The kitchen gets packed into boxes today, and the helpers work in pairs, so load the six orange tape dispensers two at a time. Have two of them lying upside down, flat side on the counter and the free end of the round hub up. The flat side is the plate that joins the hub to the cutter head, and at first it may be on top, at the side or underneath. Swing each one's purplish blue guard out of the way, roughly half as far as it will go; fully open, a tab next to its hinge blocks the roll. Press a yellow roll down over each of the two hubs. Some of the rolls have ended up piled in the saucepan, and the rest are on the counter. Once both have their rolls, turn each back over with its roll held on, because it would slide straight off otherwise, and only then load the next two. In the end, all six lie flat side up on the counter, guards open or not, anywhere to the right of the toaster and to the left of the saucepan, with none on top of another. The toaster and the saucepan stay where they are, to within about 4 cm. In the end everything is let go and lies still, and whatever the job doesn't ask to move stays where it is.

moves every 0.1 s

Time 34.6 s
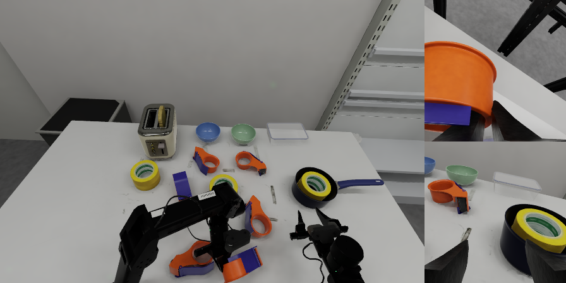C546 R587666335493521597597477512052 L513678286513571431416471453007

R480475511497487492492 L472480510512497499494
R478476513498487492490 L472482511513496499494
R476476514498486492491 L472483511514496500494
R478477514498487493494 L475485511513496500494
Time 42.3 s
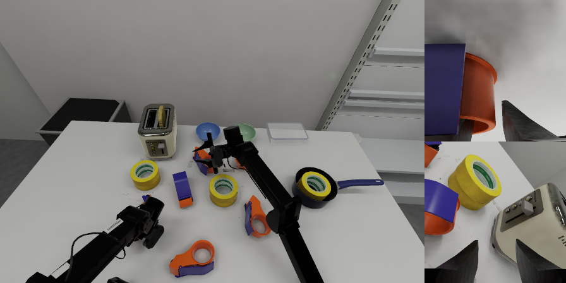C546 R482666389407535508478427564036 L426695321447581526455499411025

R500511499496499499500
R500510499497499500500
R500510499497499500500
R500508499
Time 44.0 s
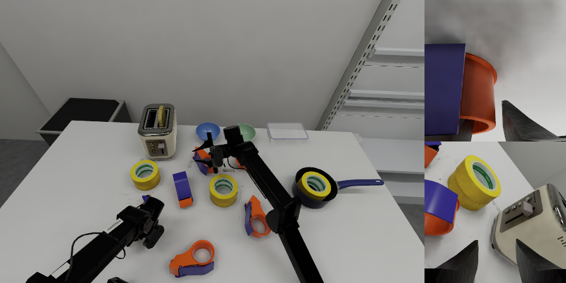C546 R482666389407535508478426564036 L426695321447581526454499411025

R500512499496499499500
R500510499497499500500
R500508499
R500508499
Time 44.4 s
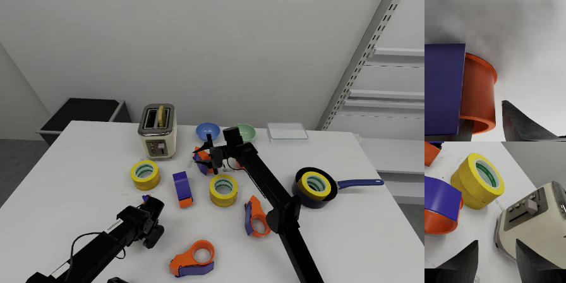C546 R482668389407536507478427565036 L426695321447581526454499411025

R500505499
R500505499
R500505499
R500505499
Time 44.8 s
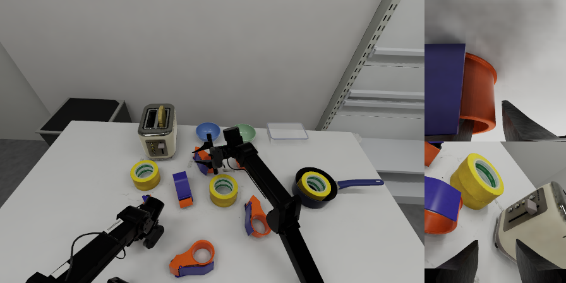C546 R482668389407535508478427565036 L426695321447581526454499411025

R500505499
R500507499497500499500
R500507499497500499500
R500508499496500499500
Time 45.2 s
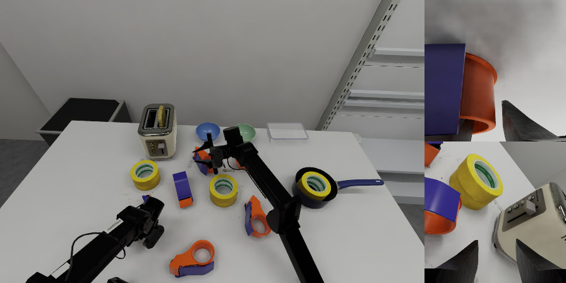C546 R482667389407535508478427565036 L426695321447581526454499411025

R500508499497500499500
R500508499497499500500
R500508500
R500506499
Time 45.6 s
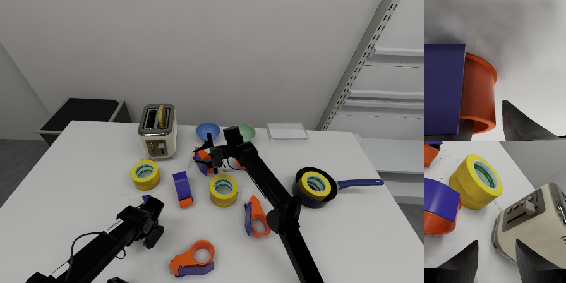C546 R482667389407535508478427565036 L426695321447581526454499411025

R500508499497499499500
R500510499497500499500
R500510499497500499500
R500508500
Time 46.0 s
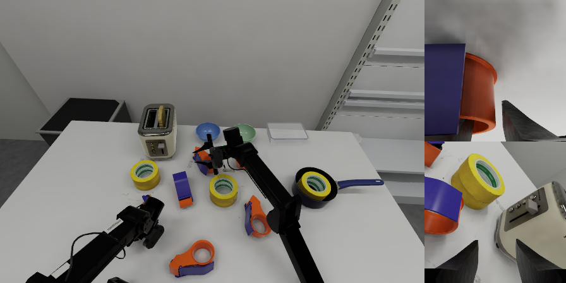C546 R482668389407536507478428565036 L426695321447581526454499411025

R500505500
R500505500
R500506500
R500507500
R500507500
R500507500
R494521497497500499500
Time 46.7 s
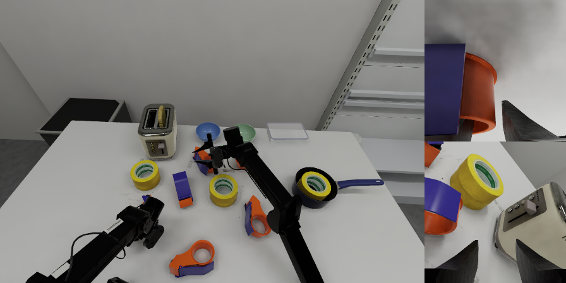C546 R482668389407535508478427565036 L426695321447581526454499411025

R487534495497500498500
R489528497
R488527497499501498500
R486540496498502496500
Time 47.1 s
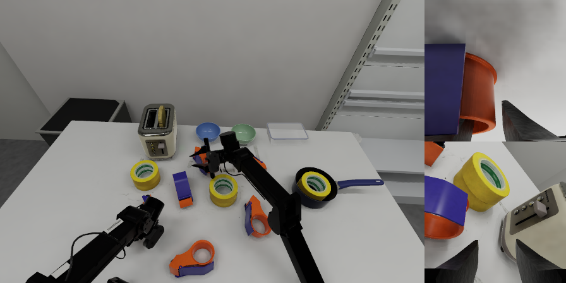C546 R479672388406534508479426564036 L426695321447581526454499411025

R490540498497502495500
R487550495495501494500
R488539494496500496500
R490528498
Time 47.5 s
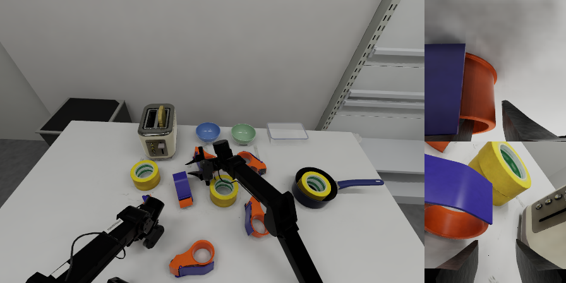C546 R474685386409539509476428565036 L426695321447581526454499411025

R487520496
R486516495497501499500
R487512495497501499500
R489509496
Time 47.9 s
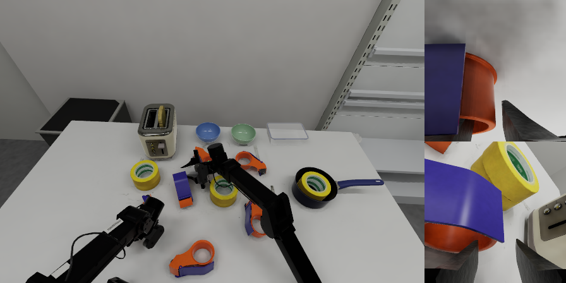C546 R469688384409540509476428565036 L426695321447581526454499411025

R492510497
R493511498
R493510498
R493509497
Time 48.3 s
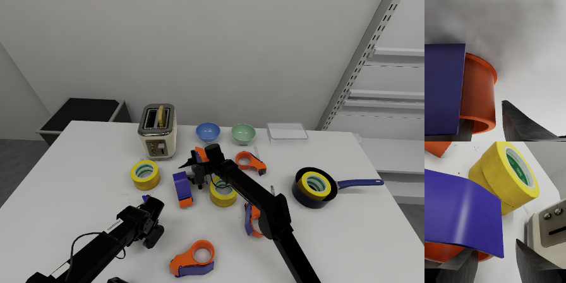C546 R466687383409539510476428565036 L426695321447581526454499411025

R493510497497500498500
R496511498497500498464
R499513498497500498464
R501512500497500499478
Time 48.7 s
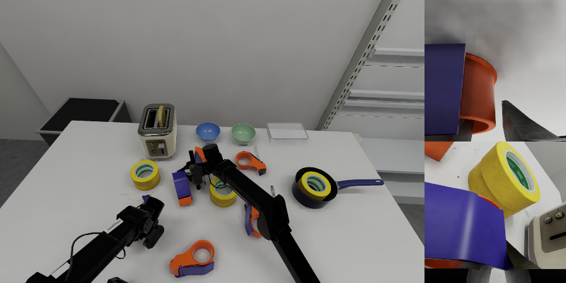C546 R464687382409540510476429566010 L426695321447581526454499411025

R501511500497500499491
R501511500498500499491
R500511500498500499491
R500511500
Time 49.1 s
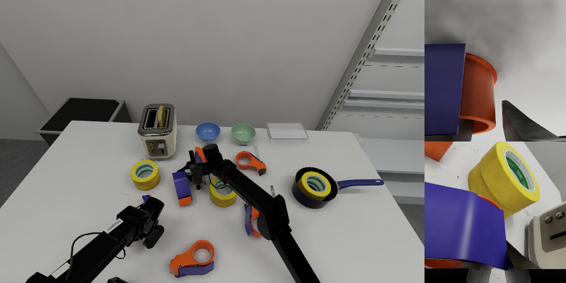C546 R464687382409540510476429566010 L426695321447581526454499411025

R500511500
R500511500
R500511500
R500511500
R500511500
R501510500
R501509500
R501509500
R501509499
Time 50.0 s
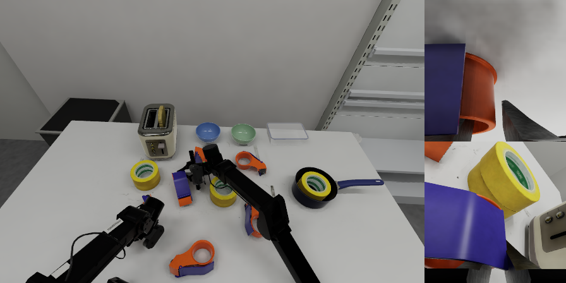C546 R464688382409539509476429566010 L426695321447581526454499411025

R501509500
R501509500
R501509499
R501509500
R501509500
R501509499
R506493495 L500484500
R511476491499500497491 L500467500
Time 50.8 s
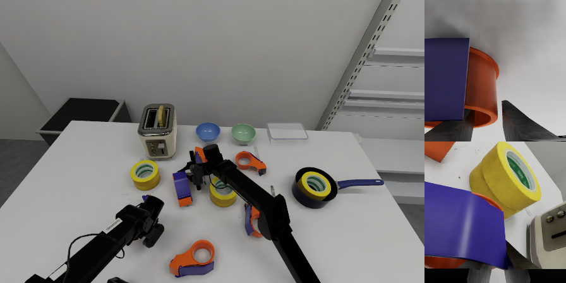C546 R466687382409541509475430567009 L427691321448581527454500411025

R519469489500500494491 L503468502498500497500
R525465488501500493491 L506479503494500494500
R527470489501501492491 L508487504493501492500
R530477489501502491491 L510493506493501490491
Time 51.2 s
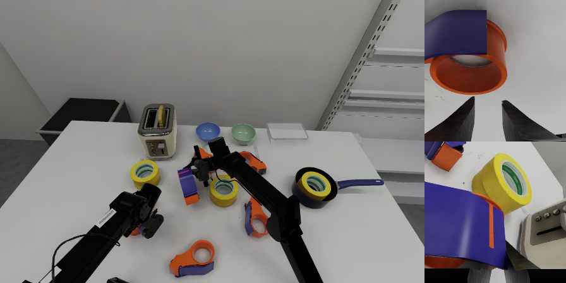C546 R474675378414550511469431566009 L429682324454586523455500411024

R531479488501501490491 L511498507493501489491
R532476488502501489491 L513500508493501488494
R521483491501500493491 L509500505495501492500
R521484491501500493491 L509500505495501492494
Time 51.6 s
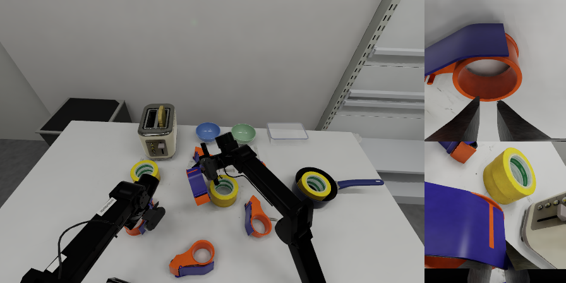C546 R484669374421560514462434565009 L432682327465592517455499411016

R526482489502501491491 L510500506494500490494
R533477487502502489491 L512500509494500488500
R522479491502501494491 L509501505496501492500
R524486490501500493491 L509501504495501492500
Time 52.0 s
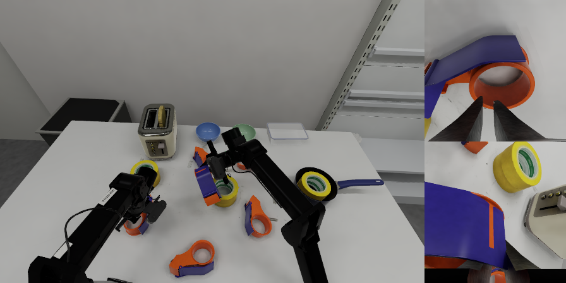C546 R492663371428567517456436564009 L435682329475596512455500411011

R529490487501501490491 L511500507494501490500
R537486485502502488491 L513500509493501488500
R524487489502501493491 L509500504495501492500
R524494489501500492491 L509500504495501492489
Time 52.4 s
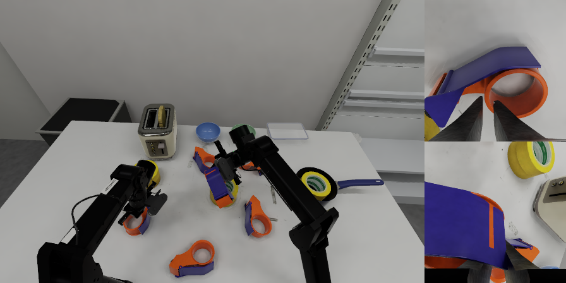C546 R503659367438576521449441562009 L439682332487599506454499411007

R530499487501501489491 L511499506494500490489
R538496484502502487491 L513500508493500487500
R540493484503502487491 L509500504495501491500
R539496485502501487491 L505501500497501496500
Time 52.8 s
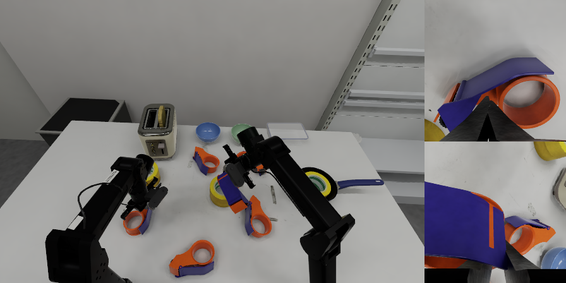C546 R517658362452584525441448562009 L442682335498600500455499411000

R539499485502501487491 L503500498
R539500484502502487491 L502500499
R538498484503502487491 L502500499
R537498485503502487491 L502500499
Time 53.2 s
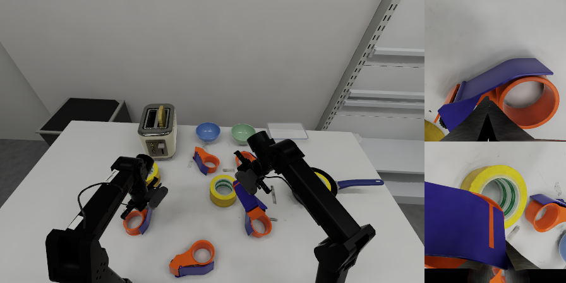C546 R531659357468590529434457562009 L443682335499600500454499411000

R539499485502502486491 L502501499
R540499484502502486491 L502501499
R539499484502501487491
R539500484503501487491
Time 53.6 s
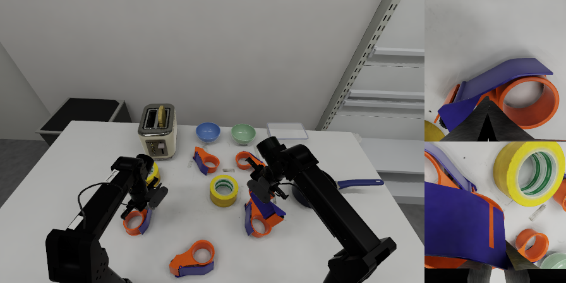C546 R545659352486593533429467562009 L443682335499600500454499411000

R539502485503502486491
R539502485503502486491
R538506485502502487491
R538509485502502487492
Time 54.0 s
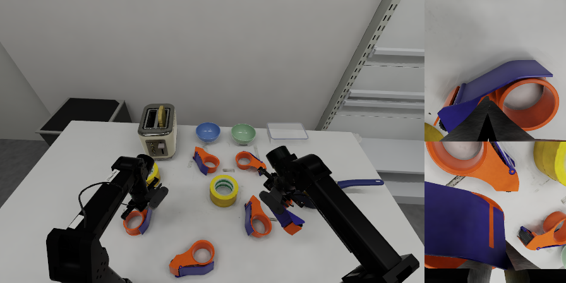C546 R560661346503593536426478564009 L443682335499600499454499411000

R537511487503501487492
R524505492503500491492
R522507493503501492492
R526514490503501491492
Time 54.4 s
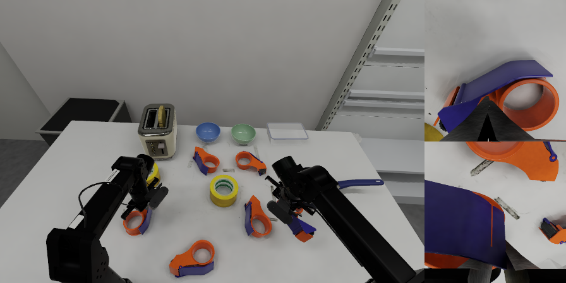C546 R569666343515591538424485564009 L443682335499600499454499411000

R534517488502502488492
R523509493502501492492
R522510493503501492492
R526514490503501491492
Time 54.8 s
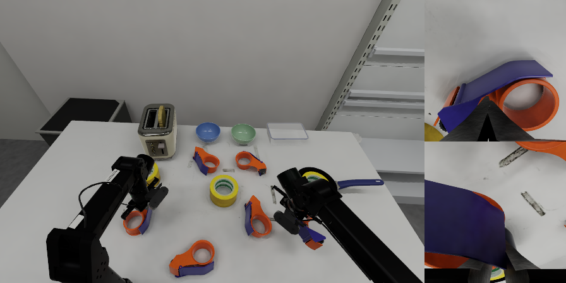C546 R579672339525588540424492565009 L443682335499600499454499411000

R533517488503501488492
R522509494502501492492
R519513495502501493492
R520522494503501492492
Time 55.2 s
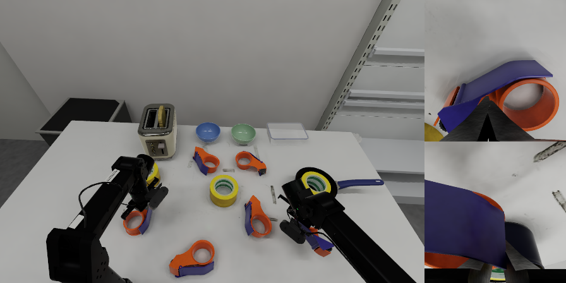C546 R586677337533585542425497566009 L443682335499600499454499411000

R520521493502500492492
R512522498502500495492
R506528500
R503520500
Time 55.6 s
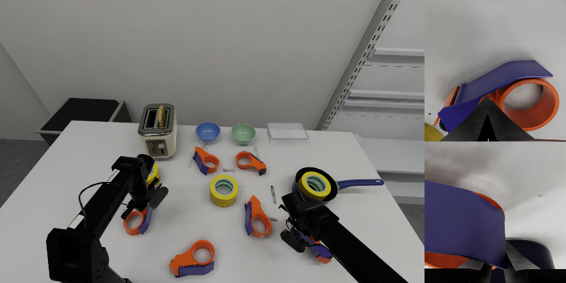C546 R591690334539582541425502566009 L443682335499600499454499411000

R502511501
R502510501
R503511499
R503508499
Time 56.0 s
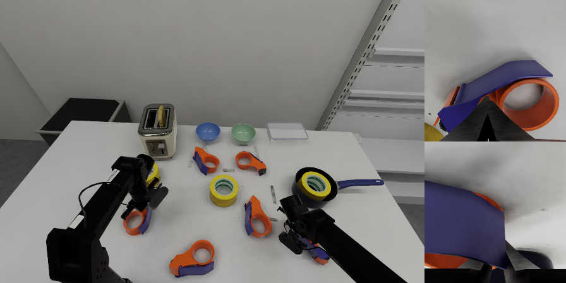C546 R591694335539582542425502566009 L443682335499600499454499411000

R502504500501500499518
R501503499500500500518
R501502498499500500513
R501500498
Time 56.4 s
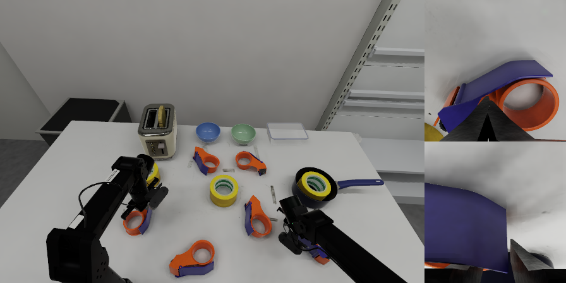C546 R591695335540581543425502566024 L443682335499600499454499411000

R501500498
R501500498
R501499498
R501484498
R501470498
R501474497
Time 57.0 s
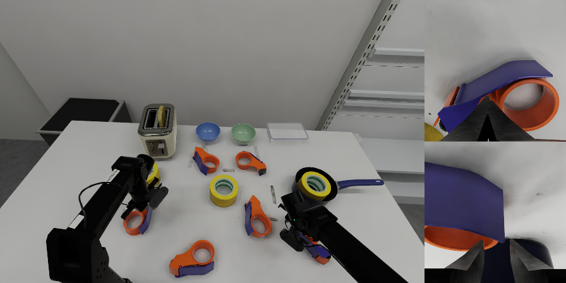C546 R591689336540581544425501566024 L443682335499600499454499411000

R503481488494500504500
R504481482490500508500
R503486477487500511492
R503496473484499513492
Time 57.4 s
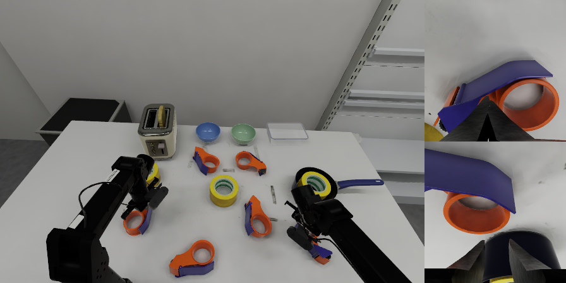C546 R592682331532588535426500567020 L443682335499600499454499411000

R503501471482499514489
R502500472483498514493
R499500480489498509500
R499500482490498508495
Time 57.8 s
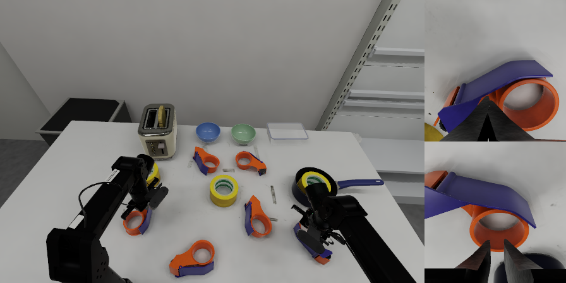C546 R593683324519596520426501567011 L443682335499600499454499411000

R500499482490499509495
R500499481490499509500
R499499486493499506500
R499498488494499506494
